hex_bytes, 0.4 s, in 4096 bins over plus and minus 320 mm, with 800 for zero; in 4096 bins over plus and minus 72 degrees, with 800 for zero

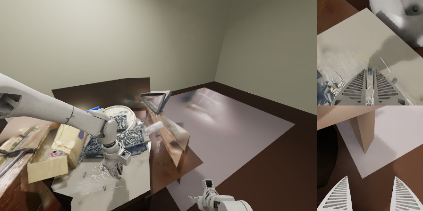R 242 850 390, -2 87 50, 100 2 0, 119. L -219 670 421, 0 100 0, -38 0 -93, 20. Base. Camera 698, 0 49 87, 100 0 0

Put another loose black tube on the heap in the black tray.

80080080080080080001B80A7FF819800800800D4A800800800
